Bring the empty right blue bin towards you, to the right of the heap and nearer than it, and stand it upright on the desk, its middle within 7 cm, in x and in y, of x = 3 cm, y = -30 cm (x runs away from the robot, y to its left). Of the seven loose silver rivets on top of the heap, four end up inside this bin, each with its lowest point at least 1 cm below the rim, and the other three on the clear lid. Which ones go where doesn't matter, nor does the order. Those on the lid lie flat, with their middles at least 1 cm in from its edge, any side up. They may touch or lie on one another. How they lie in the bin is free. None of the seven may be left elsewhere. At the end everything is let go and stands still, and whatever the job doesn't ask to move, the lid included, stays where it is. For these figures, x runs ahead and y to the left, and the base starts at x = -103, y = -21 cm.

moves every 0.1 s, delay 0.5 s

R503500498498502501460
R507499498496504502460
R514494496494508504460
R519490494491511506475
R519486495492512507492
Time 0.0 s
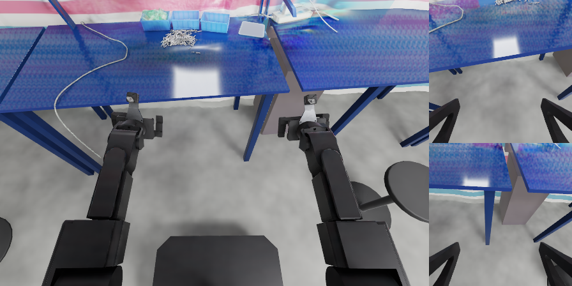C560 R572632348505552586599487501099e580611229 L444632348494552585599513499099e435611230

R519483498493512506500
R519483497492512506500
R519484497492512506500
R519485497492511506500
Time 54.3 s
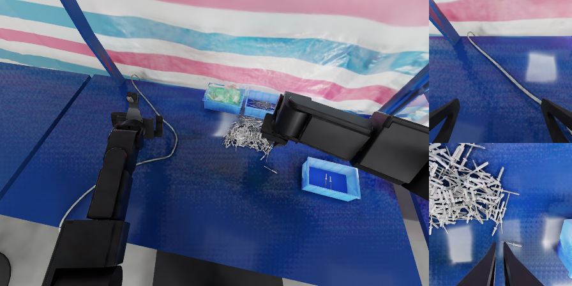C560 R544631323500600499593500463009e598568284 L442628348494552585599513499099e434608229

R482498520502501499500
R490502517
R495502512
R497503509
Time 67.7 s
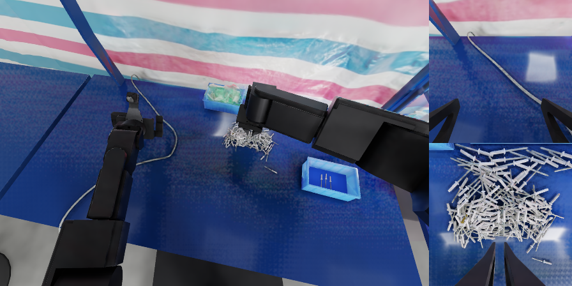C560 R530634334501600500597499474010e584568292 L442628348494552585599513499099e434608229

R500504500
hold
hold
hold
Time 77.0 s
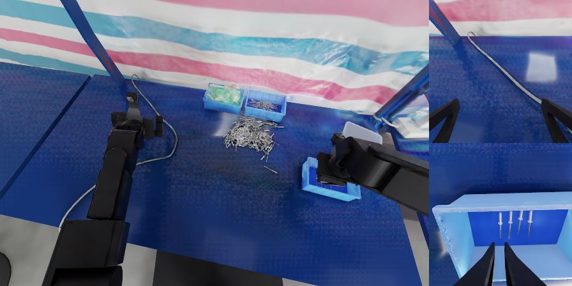C560 R581635295500600498595500470012e629563252 L442628348494552585599513499099e434608229

R478500523
R471499529
R480498520
R484499520
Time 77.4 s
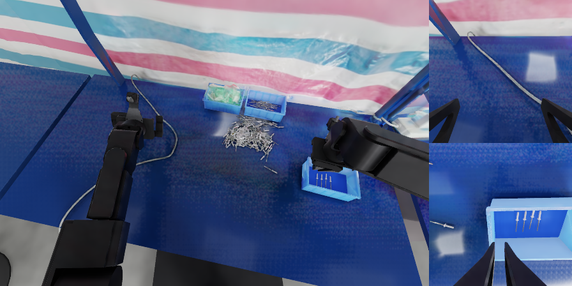C560 R571629302499600499596501472012e625562261 L442628348494552585599513499099e434608229

R481500522501499499500
R472499529
R479498521
R483499520
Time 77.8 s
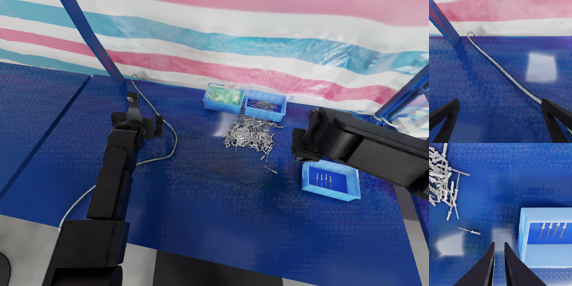C560 R560629309498600499596501473012e617565271 L442628348494552585599513499099e434608229

R481500522
R474498529
R480497521
R484498520
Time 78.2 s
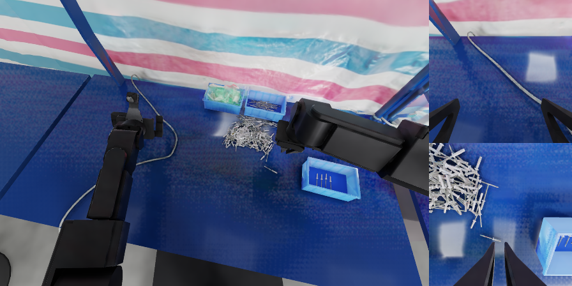C560 R551630317498600499596502474012e608566278 L442628348494552585599513499099e434608229

R483500521501499498500e478492519
R481498523e477490520
R483498521
R490503517
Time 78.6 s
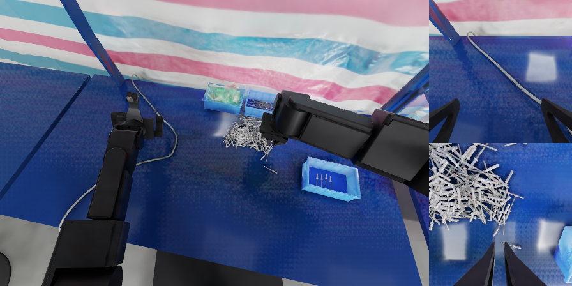C560 R542630324498600499596502474012e599567285 L442628348494552585599513499099e434608229

R495504511
R497505508
R498506507
R499507505
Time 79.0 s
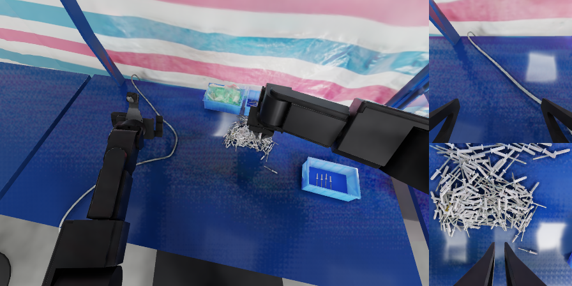C560 R535631330499600499597501475012e591566290 L442628348494552585599513499099e434608229

R498507504
R499507502
R500507500
R501507500
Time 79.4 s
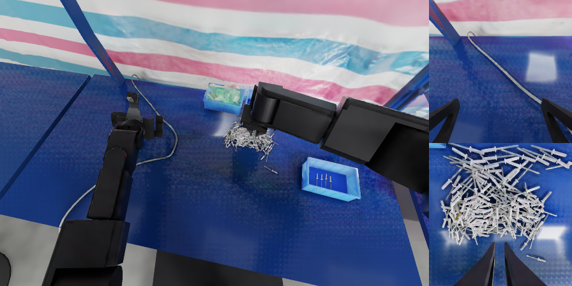C560 R533634332500600500597500474012e587567291 L442628348494552585599513499099e434608229

R501508500
R500505500
hold
hold
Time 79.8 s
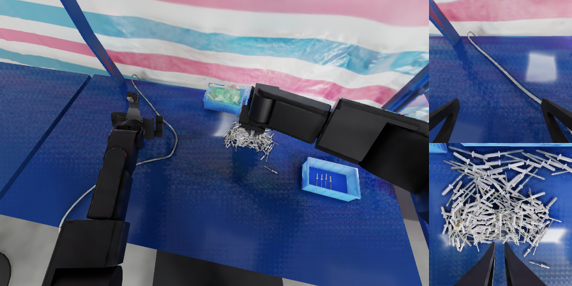C560 R532636333500600500597500474012e586568292 L442628348494552585599513499099e434608229

hold
hold
R500502501
R500505501
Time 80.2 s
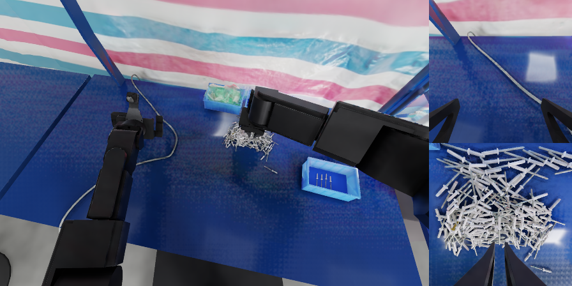C560 R533638333500600500597500474012e585569291 L442628348494552585599513499099e434608229

R501508500
R501510498
R501510498
R500508499
R500507499
R501506499
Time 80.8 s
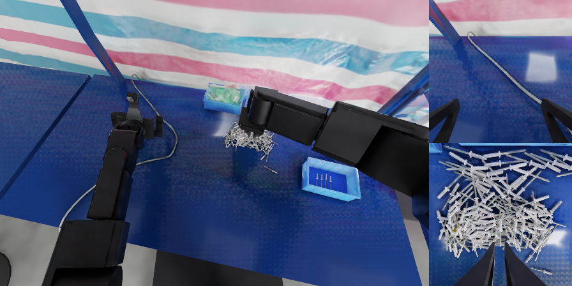C560 R532639334500600501597500475012e585569291 L442628348494552585599513499099e434608229

R501506498
R500505498
R499505497
R499506496
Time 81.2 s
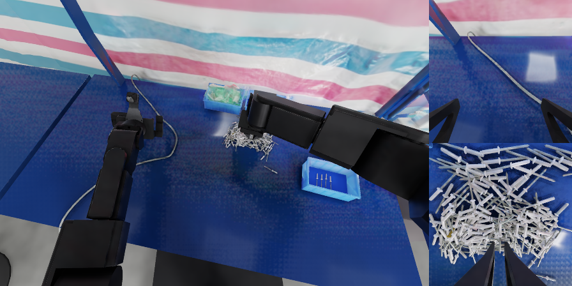C560 R533642334500600501597500474012e584571290 L442628348494552585599513499099e434608229

R499506496499500500489
R499506495499500500489
R499506495
R499505495
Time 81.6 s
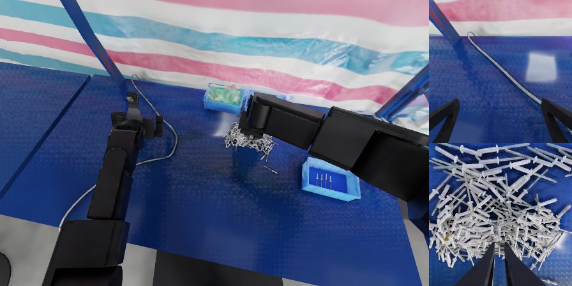C560 R533643334500600501597500474012e584571290 L442628348494552585599513499099e434608229

R499500495
R499495495
R499486498
R499478502
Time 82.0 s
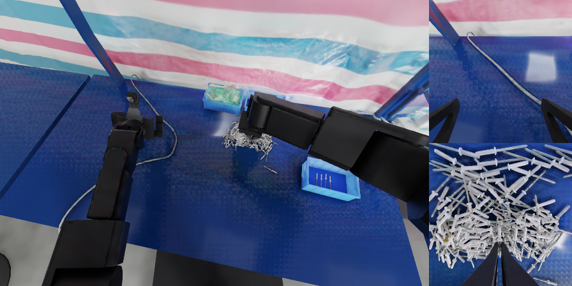C560 R533643334500600501596500474004e584571290 L442628348494552585599513499099e434608229

R499471505
R502467509503499500497
R504478507
R503489504
R503495501
R503494501
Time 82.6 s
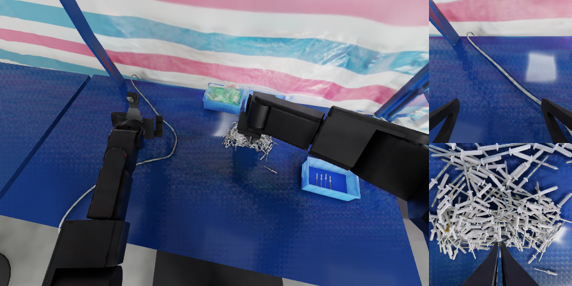C560 R531639332500600498596500473004e584570290 L442628348494552585599513499099e434608229

R503494502
R503495502
R503495503
R502496502
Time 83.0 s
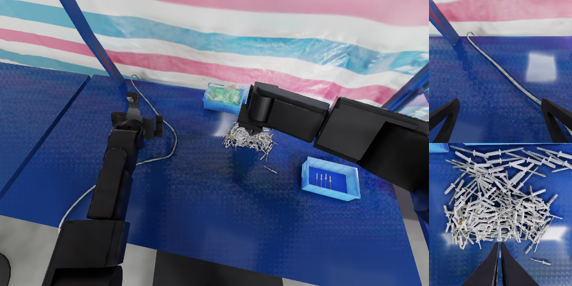C560 R531634333500600499596500473004e585567292 L442628348494552585599513499099e434608229

R501498501
hold
hold
R504500500
R508500500
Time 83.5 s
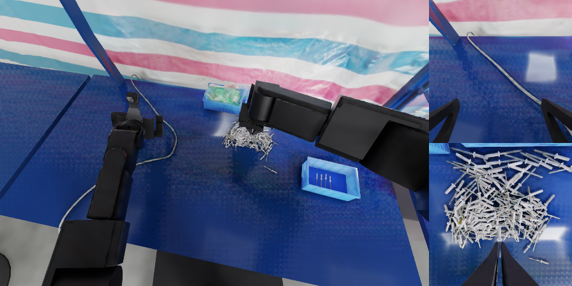C560 R532633334500600500596500474004e586566292 L442628348494552585599513499099e434608229

R519501500
R526501499
R534502498
R536502496
R531503496
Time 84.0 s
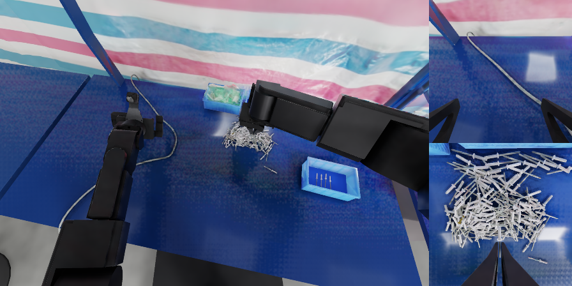C560 R533633334500600500596500474004e588566292 L442628348494552585599513499099e434608229

R531505494
R532505493
R537505493
R524505495
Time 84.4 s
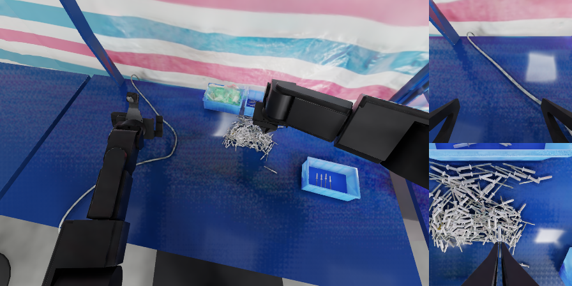C560 R546632334501600501597499474004e596564289 L442628348494552585599513499099e434608229

R522505495
R526505495
R538506494
R530505494
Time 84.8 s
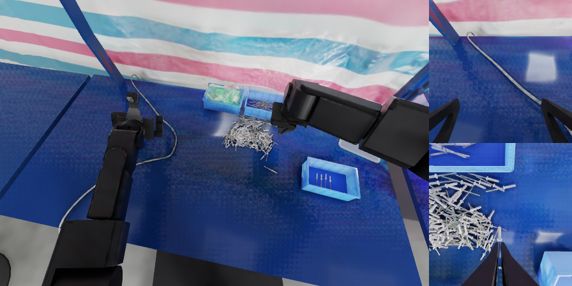C560 R559632334501600501597500474004e605561284 L442628348494552585599513499099e434608229

R526505496
R529506496
R539507495
R534507495499504499497
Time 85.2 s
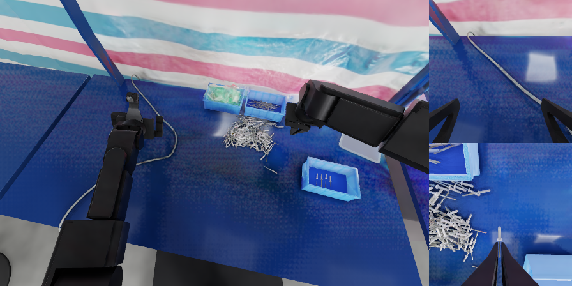C560 R569632333500600500597500476004e612559280 L441628348494552585599513499099e434608229

R531507496499504499497
R532507496
R542508495499503499497
R536507495499505498497
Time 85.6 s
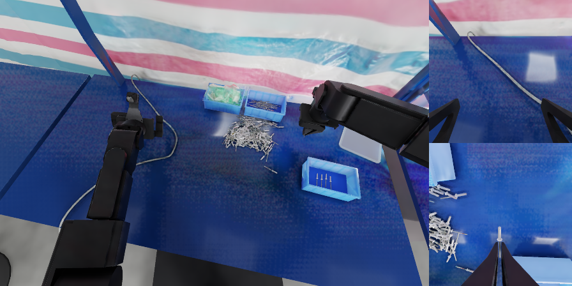C560 R579632332499600501597501477004e618557275 L442628348494552585599513499099e434608229

R532507495498504499497
R532507496
R544507495499503499497
R536507494499504498497
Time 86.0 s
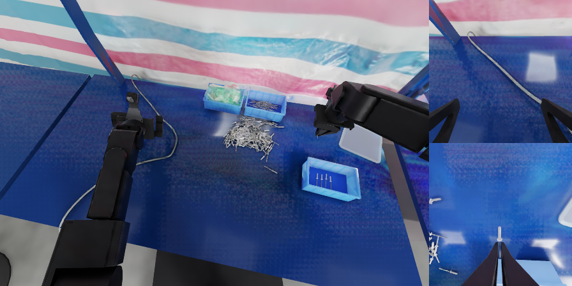C560 R590632332499600501597502476004e623554271 L442628348494552585599513499099e434608229

R534508494499504498497e506503489
R533508496
R541508495499503499497
R548507493498504499497
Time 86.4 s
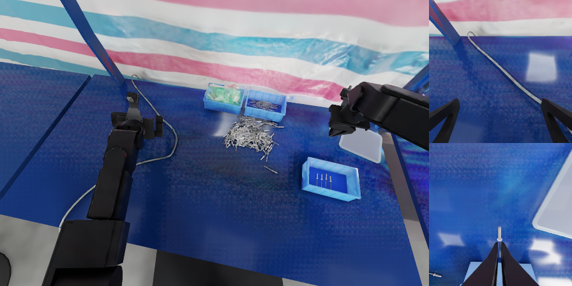C560 R601632332498600501597502476004e627552267 L442628348494552585599513499099e434608229

R546507493498504499497
R535508495499504498497
R526510496499503499497
R521512497
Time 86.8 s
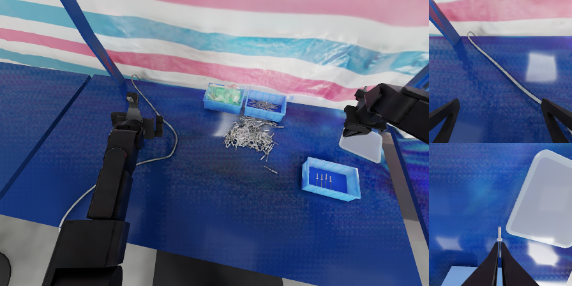C560 R612633331499600502597502476004e629550264 L442628348494552585599513499099e434608229

R517511497499503499497
R512513497499503499497
R507515497
R506517496
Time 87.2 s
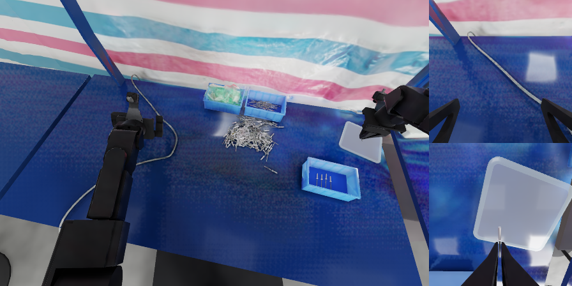C560 R624634330499600500597501476004e631549262 L442628348494552585599513499099e434608229

R502518496
R501517496
R502517495
R501517495
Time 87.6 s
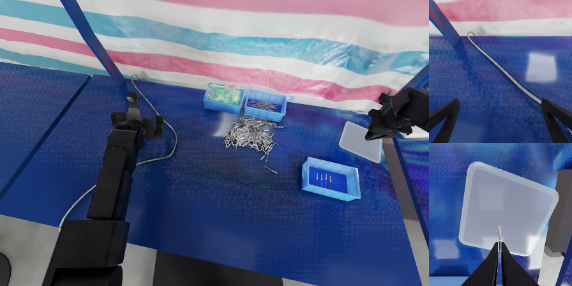C560 R630636330501600501596500473004e631549263 L442628348494552585599513499099e434608229

R500516495
R499513495
R499510495e497510498
R499510495
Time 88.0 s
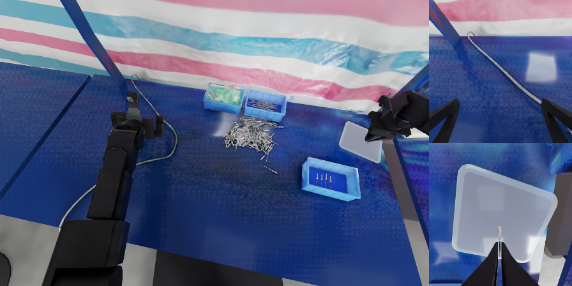C560 R631639331500600501596500473004e630550263 L442628348494552585599513499099e434608229

R497510496
R497508497
R499507497
R501505497
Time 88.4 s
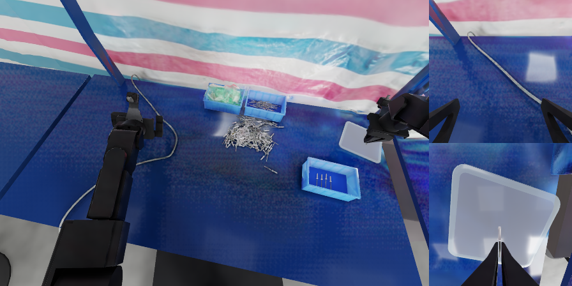C560 R631641330501600501596499473004e629552264 L442628348494552585599513499099e434608229

R500502499
hold
hold
hold
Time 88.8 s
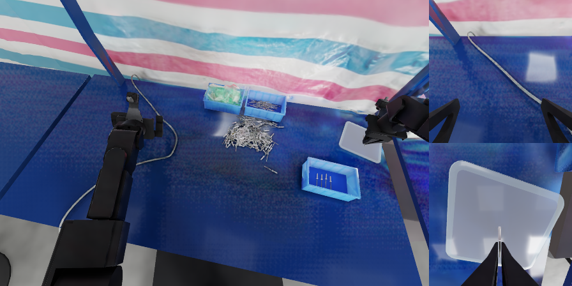C560 R631643330500600500596500473004e629553263 L442628348494552585599513499099e434608229

hold
R499500500500500500514
R499499500500500500507
R499495501501500500505
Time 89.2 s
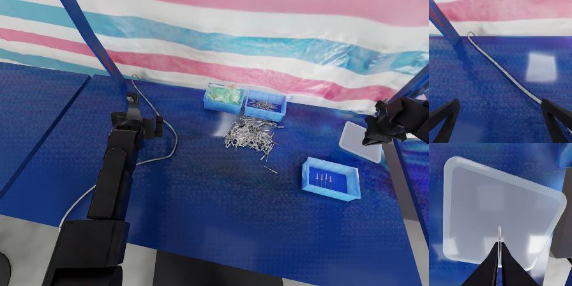C560 R631643329500600500596500472004e629553263 L442628348494552585599513499099e434608229

R500492500
R494482500
R490475500
R481475502
R470480504
R471487505501497501500
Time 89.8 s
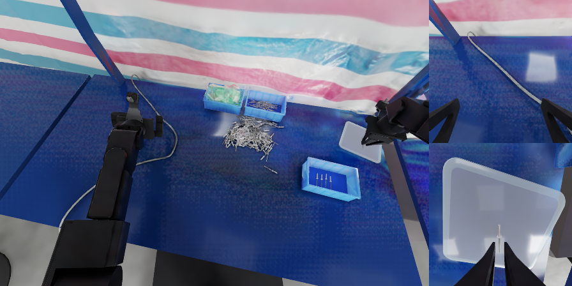C560 R630643330500600500596500472011e629553263 L442628348494552585599513499099e434608229

R470491505501497501500
R468494504
R456494506502497501500
R465496505501496502500
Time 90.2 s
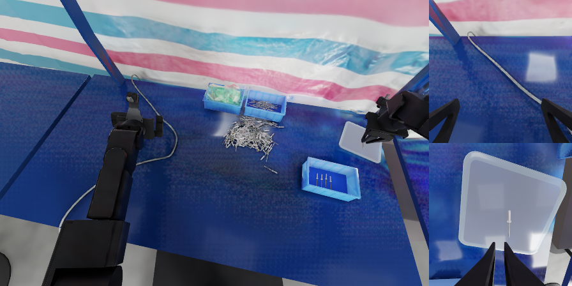C560 R623636329500600499595499470011e631551261 L442628348494552585599513499099e434608229

R468496503501496501500
R469496502
R457495503501497501500
R465497504501496502500
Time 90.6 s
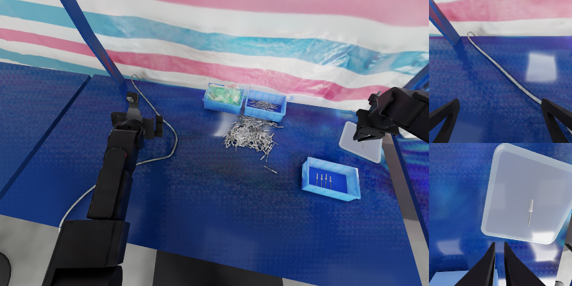C560 R613634329501600500595499469011e630552262 L442628348494552585599513499099e434608229

R469495505501497501500
R470494504
R457493506501497501500
R466493506502496501500
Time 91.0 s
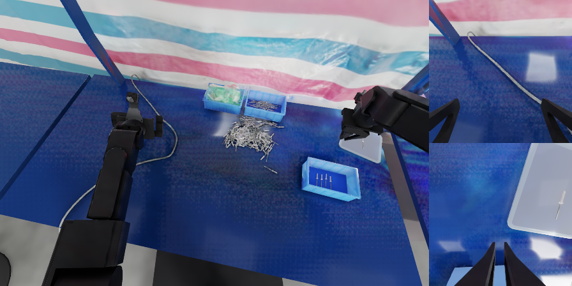C560 R602634329501600499595499469011e627555265 L442628348494552585599513499099e434608229

R470493505502497500500
R469493504
R458493506
R466493506502496502500
